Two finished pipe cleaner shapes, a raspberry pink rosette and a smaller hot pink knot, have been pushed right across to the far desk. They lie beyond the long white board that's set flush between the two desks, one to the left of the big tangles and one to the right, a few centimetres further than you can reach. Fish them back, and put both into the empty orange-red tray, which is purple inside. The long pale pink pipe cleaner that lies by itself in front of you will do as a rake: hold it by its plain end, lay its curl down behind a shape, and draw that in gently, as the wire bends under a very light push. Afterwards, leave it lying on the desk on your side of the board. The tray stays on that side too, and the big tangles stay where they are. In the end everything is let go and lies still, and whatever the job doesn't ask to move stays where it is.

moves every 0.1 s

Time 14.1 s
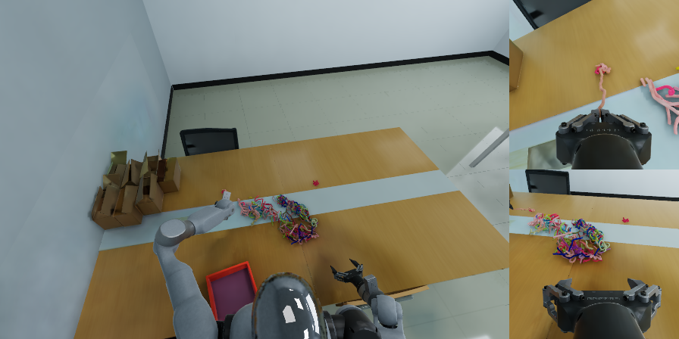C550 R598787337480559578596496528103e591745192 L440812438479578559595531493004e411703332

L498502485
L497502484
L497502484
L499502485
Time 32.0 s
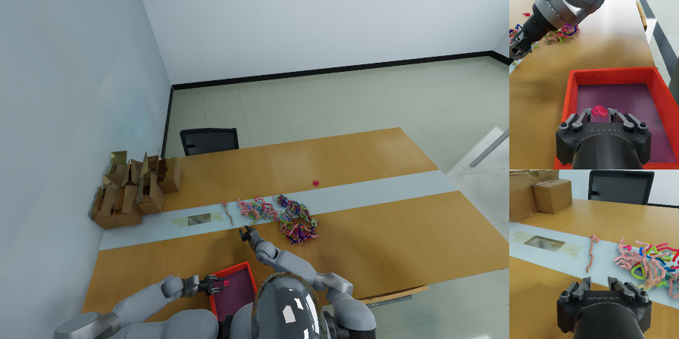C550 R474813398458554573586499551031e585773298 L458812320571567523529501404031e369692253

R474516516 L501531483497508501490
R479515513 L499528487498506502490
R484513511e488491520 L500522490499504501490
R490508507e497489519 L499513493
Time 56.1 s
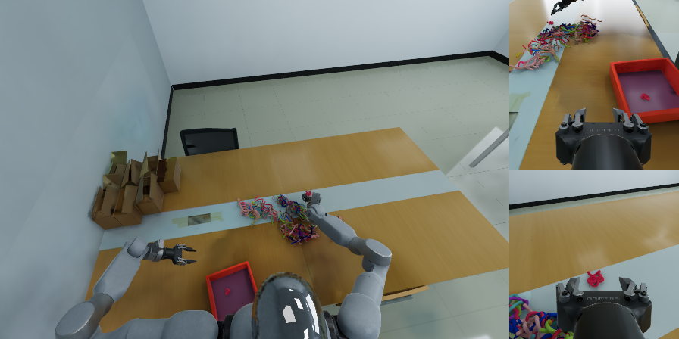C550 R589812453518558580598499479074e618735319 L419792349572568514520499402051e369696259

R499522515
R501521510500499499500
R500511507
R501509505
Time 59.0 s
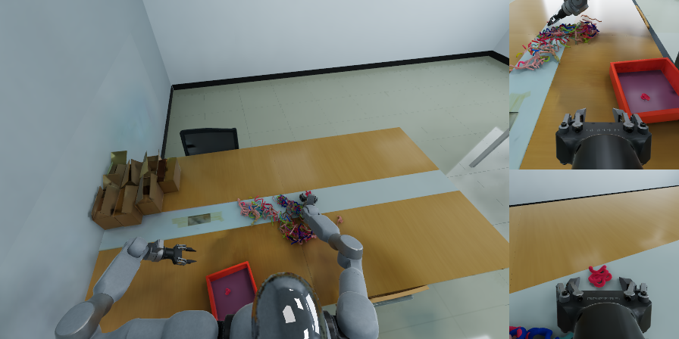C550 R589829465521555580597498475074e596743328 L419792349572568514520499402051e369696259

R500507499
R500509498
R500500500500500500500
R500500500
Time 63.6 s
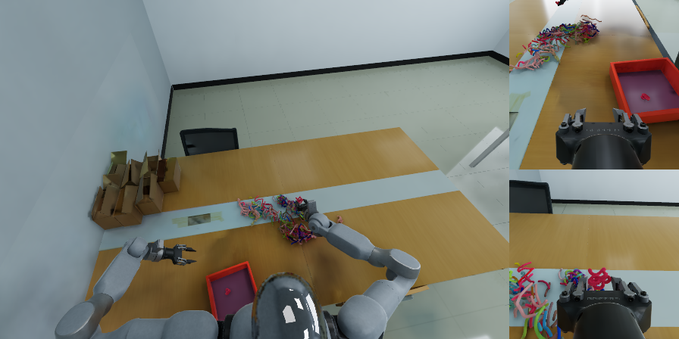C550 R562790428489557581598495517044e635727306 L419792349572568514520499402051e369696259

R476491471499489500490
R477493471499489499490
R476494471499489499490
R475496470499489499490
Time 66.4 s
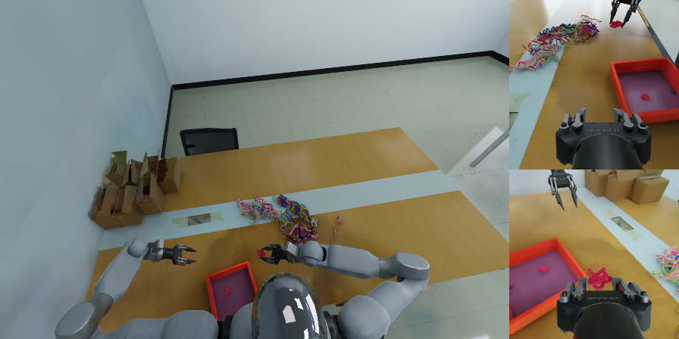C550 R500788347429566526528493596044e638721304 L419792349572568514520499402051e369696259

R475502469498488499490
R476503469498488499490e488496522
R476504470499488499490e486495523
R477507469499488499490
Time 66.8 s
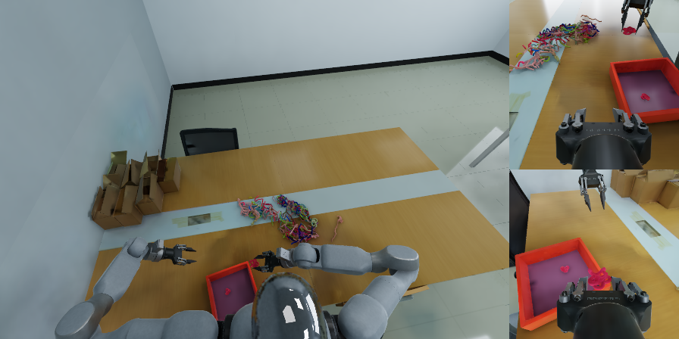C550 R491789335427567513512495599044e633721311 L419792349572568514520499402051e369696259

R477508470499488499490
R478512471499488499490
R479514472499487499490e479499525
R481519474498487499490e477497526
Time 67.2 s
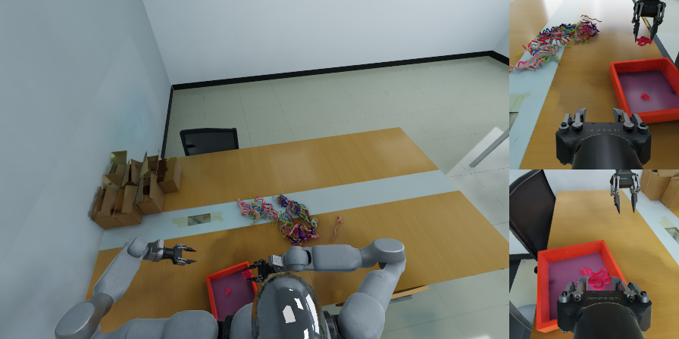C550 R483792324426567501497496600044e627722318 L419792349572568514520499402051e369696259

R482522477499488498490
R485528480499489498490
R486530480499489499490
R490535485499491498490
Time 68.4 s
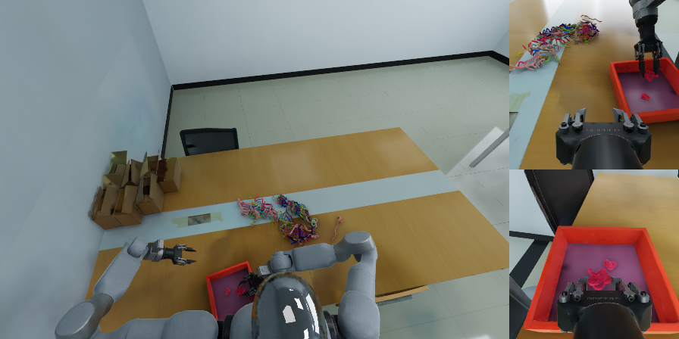C550 R473819311431569478467498594044e606730330 L419792349572568514520499402051e369696259

R499511495499498499490
R499510496
R499509497500498500490
R500509496
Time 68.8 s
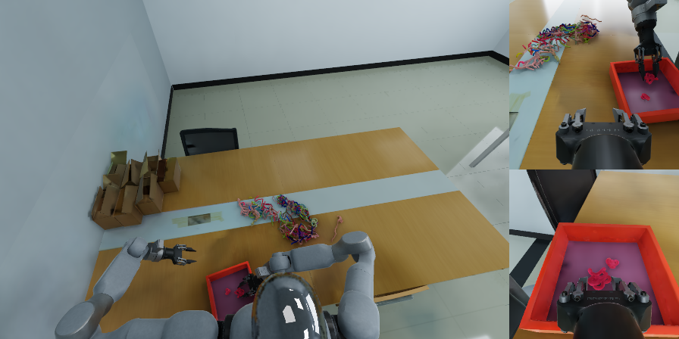C550 R473822310432569476465498594044e605731331 L419792349572568514520499402051e369696259

R500509496499498499490
R499508495
R499505497
R500503497
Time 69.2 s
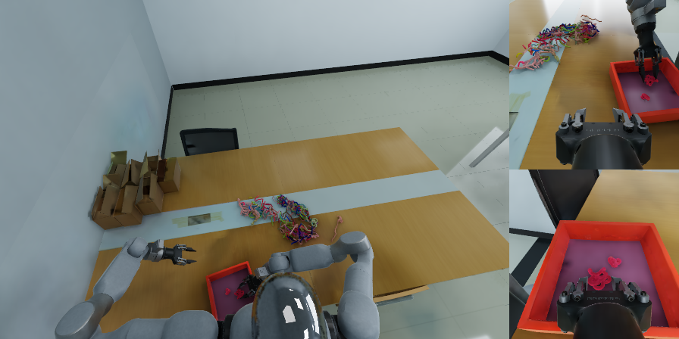C550 R472823310433569475464499593044e604732331 L419792349572568514520499402051e369696259

R500502498
R500502498
R501502498
hold
hold
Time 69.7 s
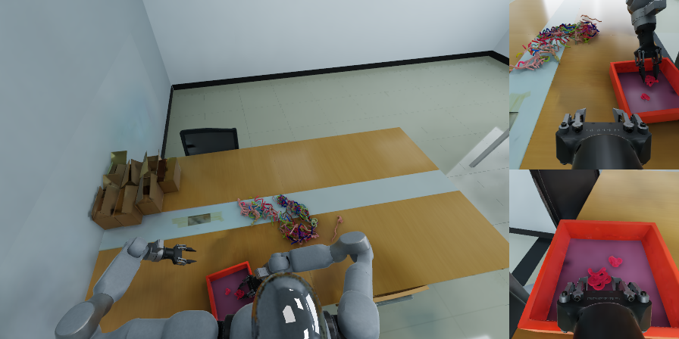C550 R472824309433570475464499593044e603732331 L419792349572568514520499402051e369696259

hold
hold
R500500500500499500522
R500500500500499500522
R500497501500500500519
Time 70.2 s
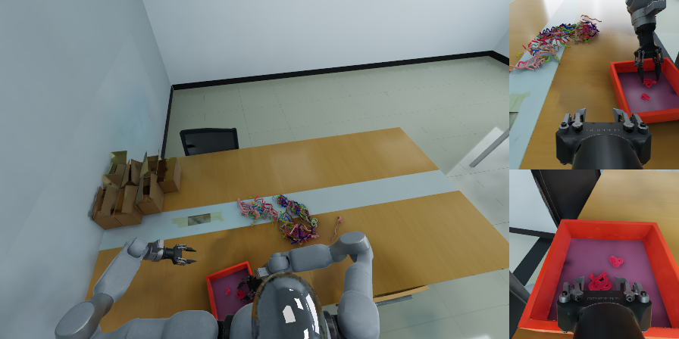C550 R472824309433570474463499593060e603732331 L419792349572568514520499402051e369696259

R500494501500500500507
R500485501
R499477501
R501468502
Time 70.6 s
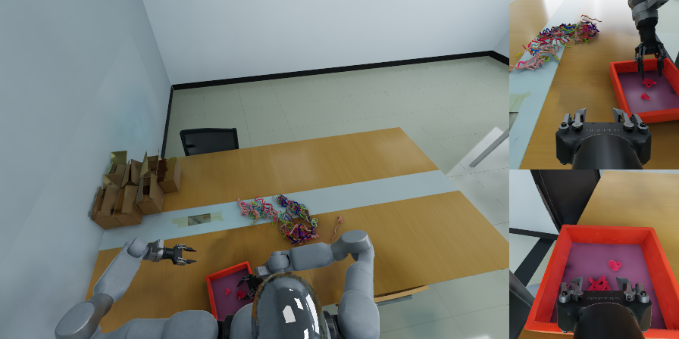C550 R473820309433570474463499593064e604730332 L419792349572568514520499402051e369696259

R504464502
R506462504e516486496
R506462503e516486496
R505462503
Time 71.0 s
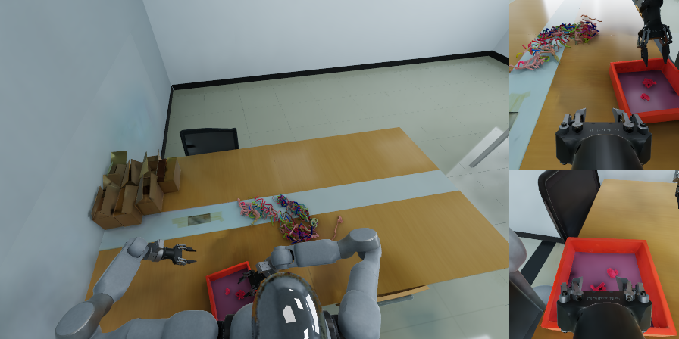C550 R475806310433570474463500593064e609724331 L419792349572568514520499402051e369696259

R505462503
R506462503
R506462503
R504476502
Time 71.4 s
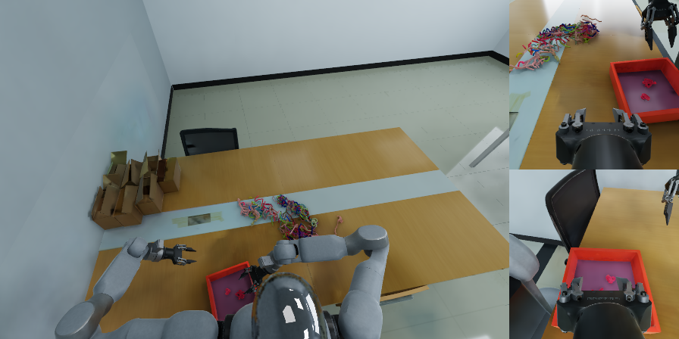C550 R477791311433570474463499593064e614717331 L419792349572568514520499402051e369696259

R501491501
hold
hold
hold
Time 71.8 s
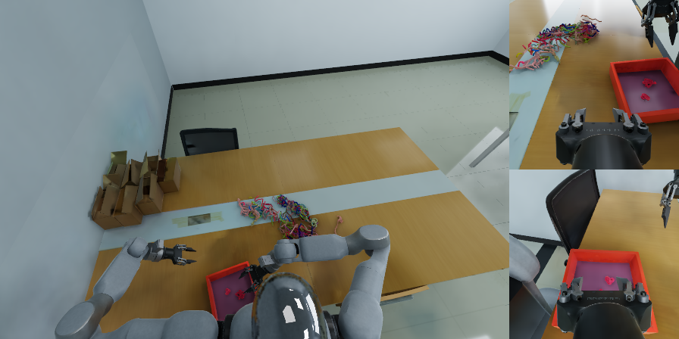C550 R477790311433570474463499593064e614716330 L419792349572568514520499402051e369696259

hold
hold
hold
hold
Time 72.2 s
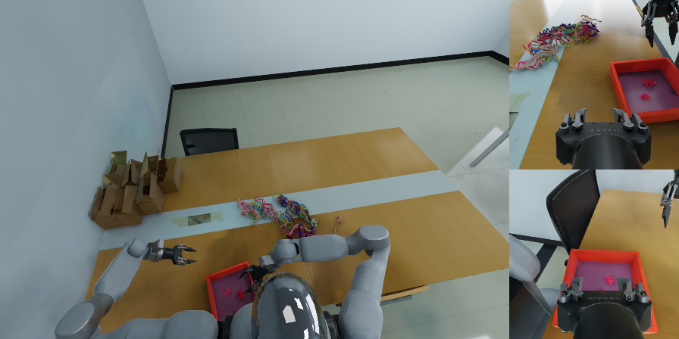C550 R477790311433570474463499593064e615716330 L419792349572568514520499402051e369696259

hold
hold
hold
hold
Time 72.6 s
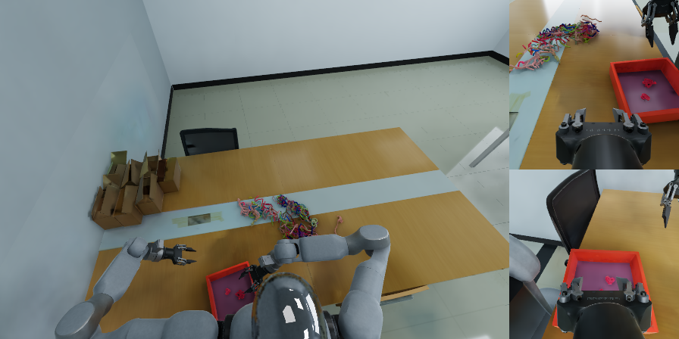C550 R477790311433570474463499593064e615716330 L419792349572568514520499402051e369696259

done
